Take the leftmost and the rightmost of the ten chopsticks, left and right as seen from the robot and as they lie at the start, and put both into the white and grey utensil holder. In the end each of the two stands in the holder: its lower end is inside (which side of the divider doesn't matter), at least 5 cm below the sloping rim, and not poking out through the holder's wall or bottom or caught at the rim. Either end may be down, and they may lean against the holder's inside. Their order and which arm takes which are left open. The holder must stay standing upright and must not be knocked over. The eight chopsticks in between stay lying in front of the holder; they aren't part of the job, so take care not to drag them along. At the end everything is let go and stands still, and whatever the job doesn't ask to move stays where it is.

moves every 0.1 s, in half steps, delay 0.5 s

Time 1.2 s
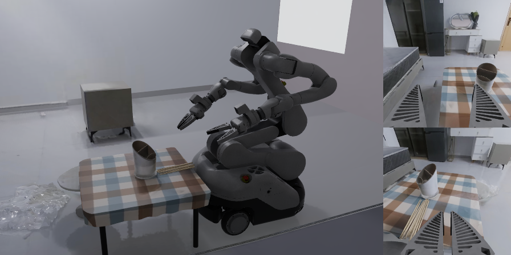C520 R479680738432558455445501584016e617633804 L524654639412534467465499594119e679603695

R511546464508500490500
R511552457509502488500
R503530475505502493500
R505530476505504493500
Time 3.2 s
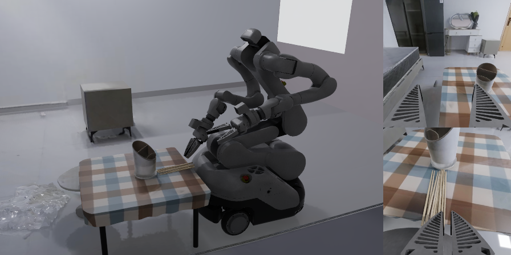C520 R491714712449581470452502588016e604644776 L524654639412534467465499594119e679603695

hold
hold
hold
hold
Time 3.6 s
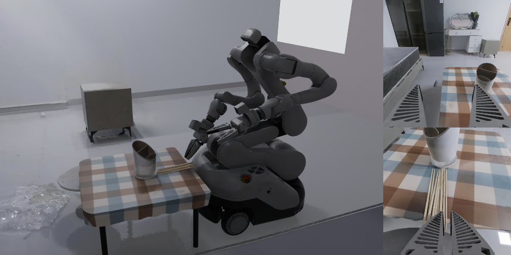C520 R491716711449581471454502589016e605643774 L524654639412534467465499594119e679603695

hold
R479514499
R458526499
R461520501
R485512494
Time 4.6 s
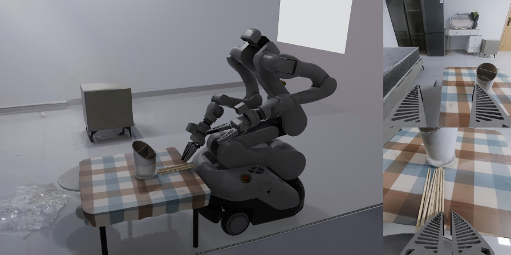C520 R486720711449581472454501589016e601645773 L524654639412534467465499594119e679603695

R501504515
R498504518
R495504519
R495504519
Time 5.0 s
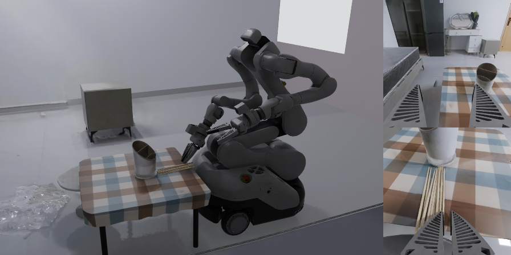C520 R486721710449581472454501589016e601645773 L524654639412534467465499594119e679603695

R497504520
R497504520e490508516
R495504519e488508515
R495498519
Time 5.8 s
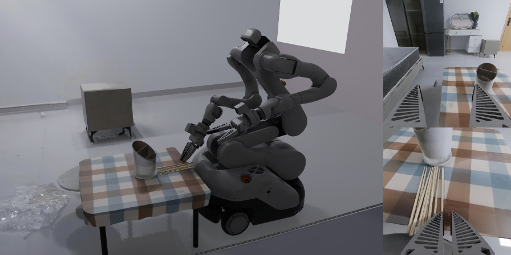C520 R485721715449581471453503588016e600646777 L524654639412534467465499594119e679603695

R495494483
R496496488
R495496490
R495496490
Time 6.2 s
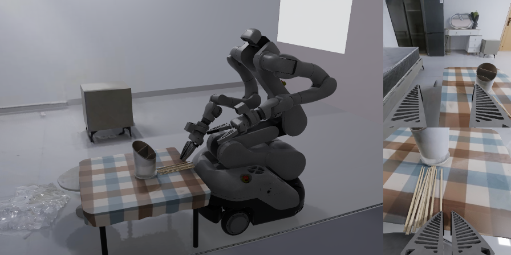C520 R484720716449581472454502589016e599646777 L524654639412534467465499594119e679603695

R495496490
R496496492
R499498497
hold
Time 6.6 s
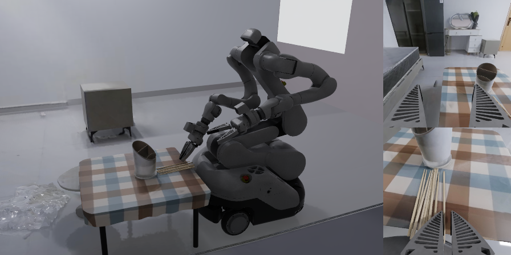C520 R483719713449581471454502589016e598647775 L524654639412534467465499594119e679603695

hold
hold
R498502499503496499500
R497506497
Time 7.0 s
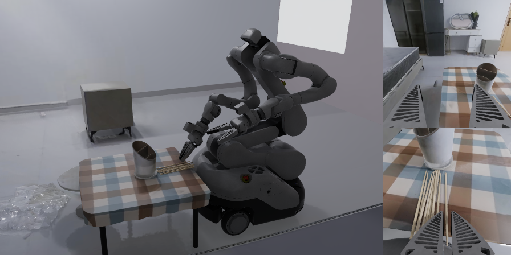C520 R483719712449581471454502589016e597647773 L524654639412534467465499594119e679603695

R498510495
R500514496
R499512497
R498512499
R500510500
R500508500
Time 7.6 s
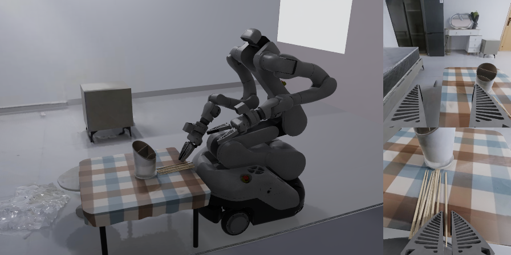C520 R483720712450582472453501588016e596647773 L524654639412534467465499594119e679603695

R501506503
R501504503
R501504503
R499504502
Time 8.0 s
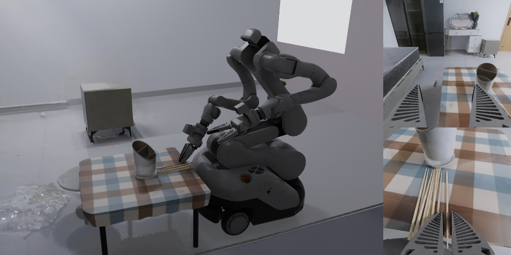C520 R482722711450582471452501588016e596647774 L524654639412534467465499594119e679603695

R499504502498498499484
R501504503500498500484
R500502504
hold
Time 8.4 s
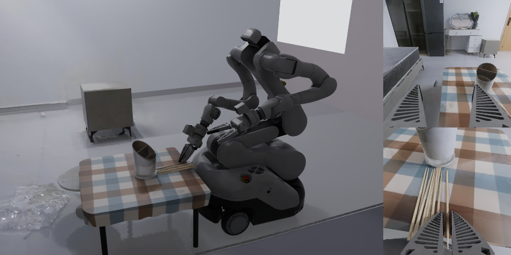C520 R482722711450582471452501588016e596647774 L524654639412534467465499594119e679603695

hold
R500494506
R500486511
R503458516495500507497
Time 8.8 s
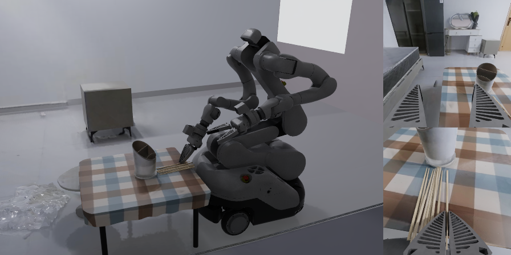C520 R482723711450581471451502587004e596648775 L524654639412534467465499594119e679603695

R506434519491500514497
R508456512495500509497
R508488503
hold
hold
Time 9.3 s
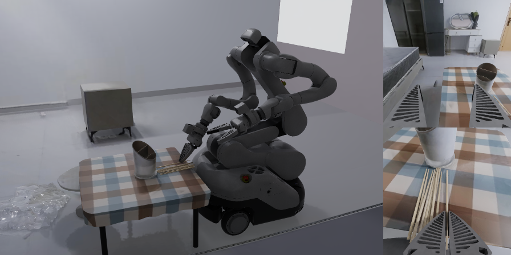C520 R482718713448580470452501588004e597647776 L524654639412534467465499594119e679603695

hold
R498476499506492513497
R494454498513484528497
R490446498515482533497
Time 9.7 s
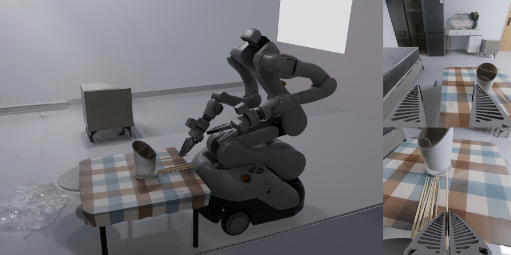C520 R483713714445577468452502588004e601646782 L524654639412534467465499594119e679603695

R491448501515484533497
R490446498517484534497
R492448497520484533497
R488446498520486533497
R484444496520486533497
R485444494520486533497
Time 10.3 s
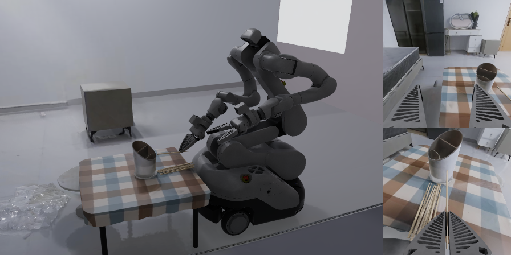C520 R481702713433567469444482581004e602646792 L524654639412534467465499594119e679603695

R484446496522488534497
R484450498524488532497e470506519
R484452498527490531497e469508514
R489456496526490529497
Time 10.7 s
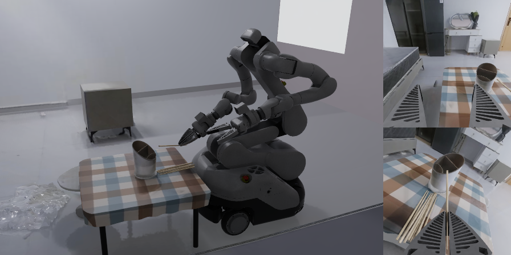C520 R480693713423557470443461572004e599645802 L524654639412534467465499594119e679603695

R484452496526492529497
R480452497528492529497
R477452498529492530497
R477454498529494530497e459510496
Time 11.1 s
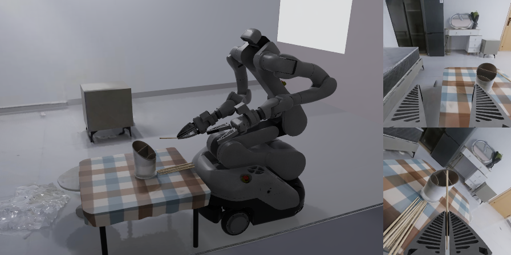C520 R478681712414541471450435557004e592646808 L524654639412534467465499594119e679603695

R477454498529494530497e489506490
R488466491530494524497
R491470490532494523497
R484468492532494523497e492506488
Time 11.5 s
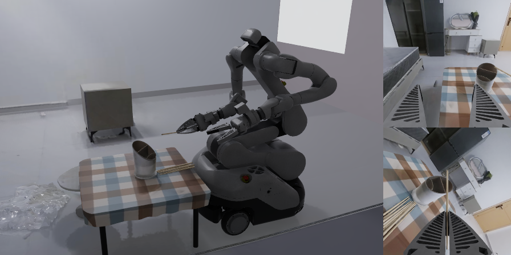C520 R477672711408529472462416539004e584648809 L524654639412534467465499594119e679603695

R484470492533494521497e503502491
R484472492534496519497
R486480491536496518497
R484480490536494518497
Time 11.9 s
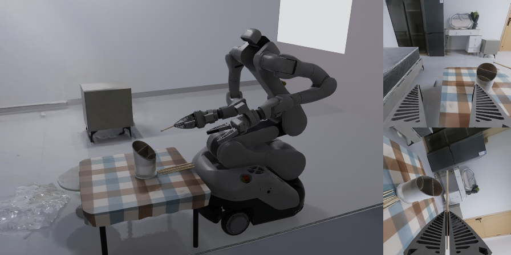C520 R473663711405517473477405520004e580650808 L524654639412534467465499594119e679603695

R484480490537494516497e532494499
R482482491538494514497e530494500
R490490488536494511497
R483484489538494512497
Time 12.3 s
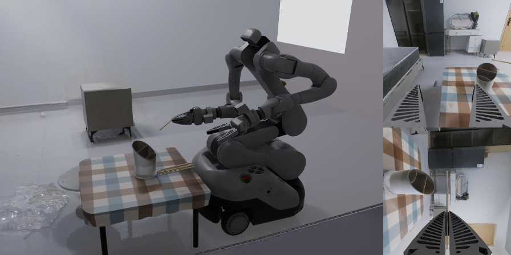C520 R470655709404508473493400496004e580650807 L524654639412534467465499594119e679603695

R477482492538492512497
R474478490538492512497
R470476489538492512497
R468478488539490510497
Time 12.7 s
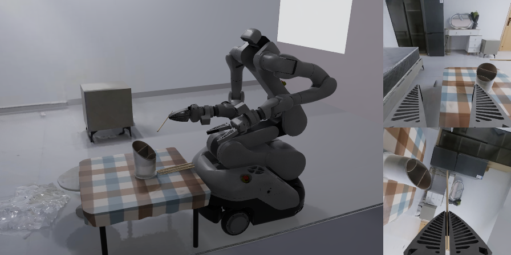C520 R467649707404504471505405470004e583649807 L524654639412534467465499594119e679603695

R467478490540490508497
R467478490540490508497e450494520
R466482488538488506497e448494515
R466490488539486504497
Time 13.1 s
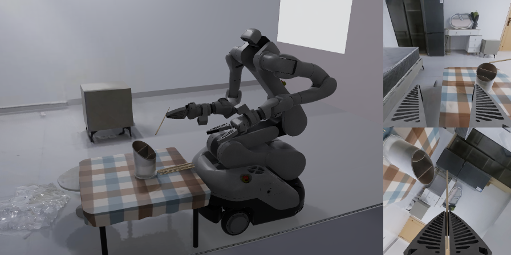C520 R463646705406505467514417446004e578649811 L524654639412534467465499594119e679603695

R464486487539486504497
R462484488537486503497
R460482487537484503497
R460484487533484502497e425488489
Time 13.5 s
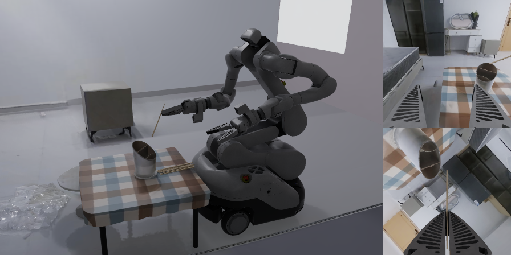C520 R457643702409512461524438425004e565648816 L524654639412534467465499594119e679603695

R463484491528486500497e439490482
R474490490524488498497
R477488492517490500497
R478488496513492500497
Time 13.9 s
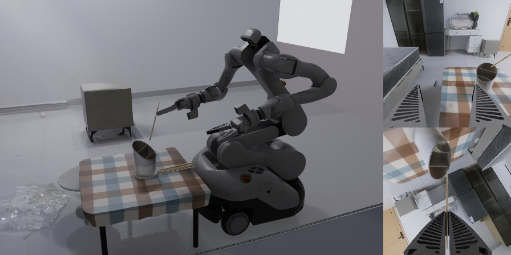C520 R451643699412521457532457415004e553646818 L524654639412534467465499594119e679603695

R479494499511494500497
R481494499511496500497e478498484
R483494500511496500497e482500480
R489496496509496499497
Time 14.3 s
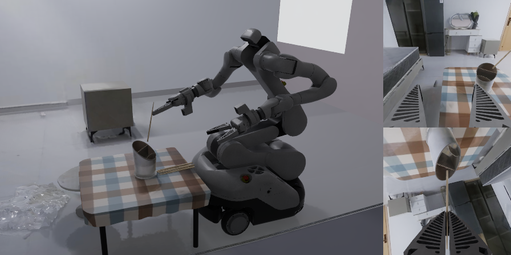C520 R446643697417531453540473412004e540643816 L524654639412534467465499594119e679603695

R486494497506496500497
R488494498504498500497
R491496501
R495496502
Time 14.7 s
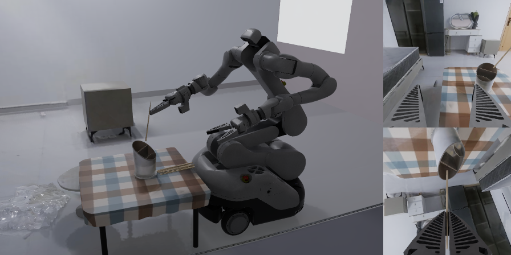C520 R443642696420536452544481412004e534641814 L524654639412534467465499594119e679603695

hold
hold
hold
R497498501
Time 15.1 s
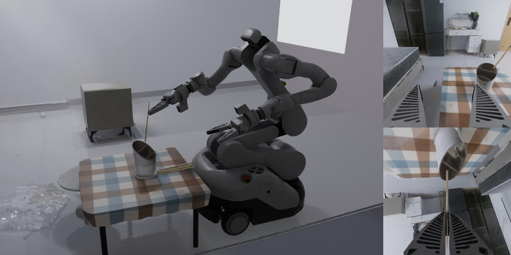C520 R441642695421538452546484413004e531641812 L524654639412534467465499594119e679603695

hold
hold
hold
hold
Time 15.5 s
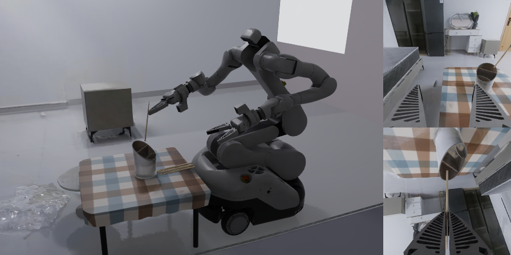C520 R441642695421538452546484413004e529640810 L524654639412534467465499594119e679603695

R478508485507498498497
R456518469513496494497
R464536472511496493497
R476552483508498496497
R489558490505498498497
R491558490505498498497
R496570488506498496497
R498566489506498496497
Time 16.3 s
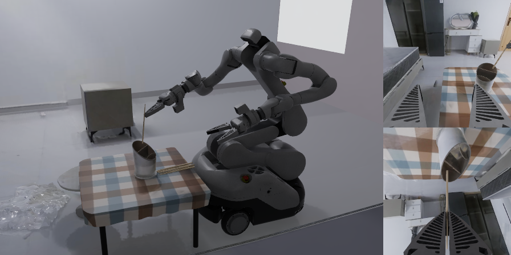C520 R435646692423544453546487412004e526640806 L524654639412534467465499594119e679603695

R495558490504500495497e514514484
R495550490e515514482
R501546492503498497497
R503540492504498495497
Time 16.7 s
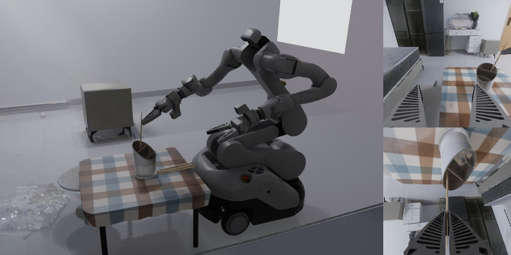C520 R432659690425548454547490412004e525641804 L524654639412534467465499594119e679603695

R500526494
R503520492
R502520494
R501518496
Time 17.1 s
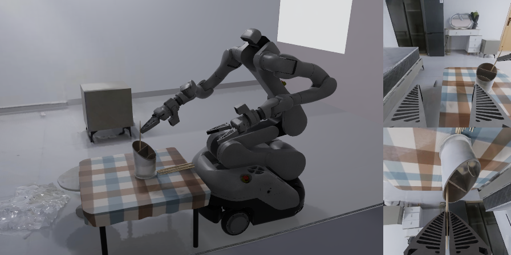C520 R431669688427551455547491412004e527642802 L524654639412534467465499594119e679603695

R503518497501500498497
R506516496
R506516496
R504516495
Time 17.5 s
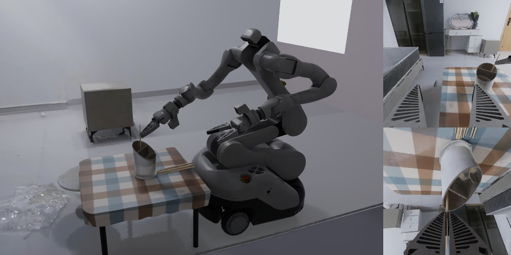C520 R430673688427552456547491412004e527643801 L524654639412534467465499594119e679603695

R504514495
R504510495501500498515
R505506498501500498515
R505504498500498500512
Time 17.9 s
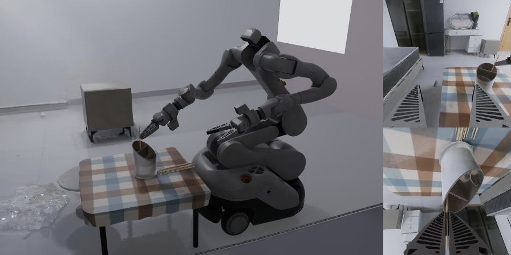C520 R430675688428553456547491412004e528643800 L524654639412534467465499594119e679603695

R505504498
R503502499
hold
hold
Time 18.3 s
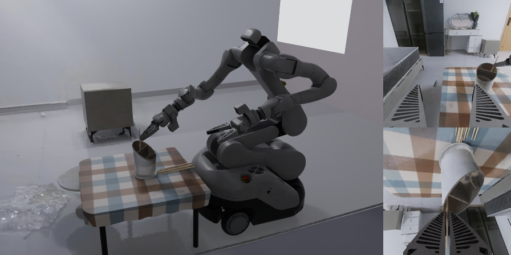C520 R430677687428554456547491412015e528643800 L524654639412534467465499594119e679603695

hold
hold
hold
hold
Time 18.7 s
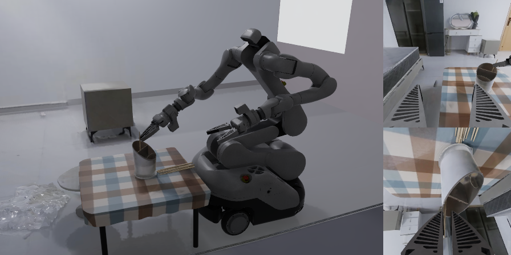C520 R430677687428554456547491412016e528643800 L524654639412534467465499594119e679603695

R516486521 L484520515502510494460
R532470541 L467538532503518491460
R534466551 L458540538504522489460
R526474557 L460542539502520488460
R514478565 L459542542502518488460
R510480570 L459546542502518488475
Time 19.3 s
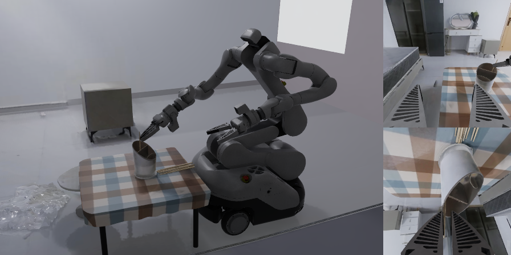C520 R431676688428553455548491413016e528643802 L523655640412535468466499594108e678605694

R507482569 L461546541500516487490
R498484570 L465546543500512487500
R495486571 L468546541500510487500
R495488573e519460558 L470548540499508485500
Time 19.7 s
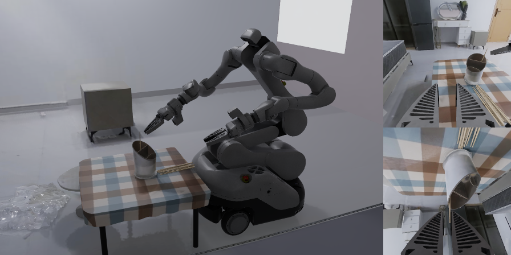C520 R437668699428553455547491412016e531640813 L515665648412545483480498598026e673617683

R493492572e522456557 L470548540499504485500
R496500569 L471546538499502487500
R491498569 L475546540499500487500
R489500571 L478548541499498487500
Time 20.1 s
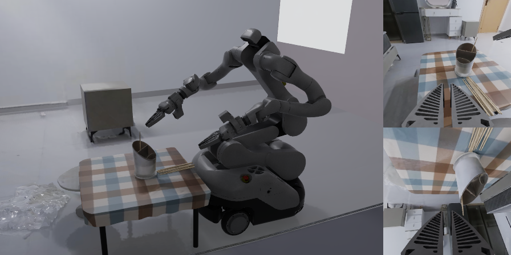C520 R436663713428553455548491413016e534633826 L508675658415553492489498599015e664628675

R489504571 L479548539500496487500
R499512544e523496513 L483548541501492485500
R509520516e513518494 L484548543501488485500
R500506504 L483546545502488488500
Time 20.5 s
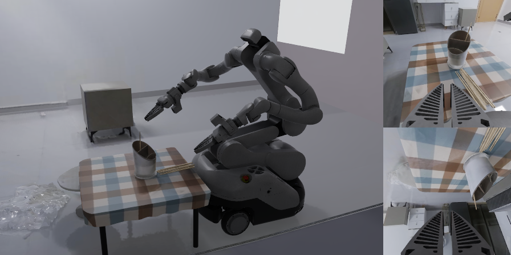C520 R433660725427552455548491413016e537625836 L503684667421561494492499600015e653638672

R495496502 L487548546503484486500
R494494504 L493548547503482486500
R494494504 L494542545502484488500
R497496503e501512492 L493528530503488492500
